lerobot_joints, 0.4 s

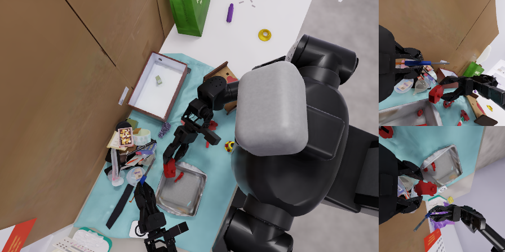R joints -2 -19 38 -108 51 -27 44, 277 160 139, 13 90 -43, 45 33 83, 55. L joints 14 100 -45 -109 -8 -33 44, 332 277 213, 69 -70 -20, -51 -27 -81, 16. Camera 199 141 1059, 7 -16 -98, -91 -41 0
{"right_j1.pos": -2.0, "right_j2.pos": -19.1, "right_j3.pos": 38.2, "right_j4.pos": -108.1, "right_j5.pos": 50.7, "right_j6.pos": -27.2, "right_j7.pos": 43.6, "right_grip.pos": 59, "left_j1.pos": 14.2, "left_j2.pos": 100.5, "left_j3.pos": -45.1, "left_j4.pos": -109.4, "left_j5.pos": -8.4, "left_j6.pos": -33.4, "left_j7.pos": 43.8, "left_grip.pos": 17}

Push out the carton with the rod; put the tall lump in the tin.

{"right_j1.pos": 4.5, "right_j2.pos": -7.3, "right_j3.pos": 42.5, "right_j4.pos": -100.7, "right_j5.pos": 48.9, "right_j6.pos": -14.6, "right_j7.pos": 45.8, "right_grip.pos": 15, "left_j1.pos": 18.5, "left_j2.pos": 95.2, "left_j3.pos": -45.4, "left_j4.pos": -94.9, "left_j5.pos": 9.5, "left_j6.pos": -54.7, "left_j7.pos": 31.5, "left_grip.pos": 0}
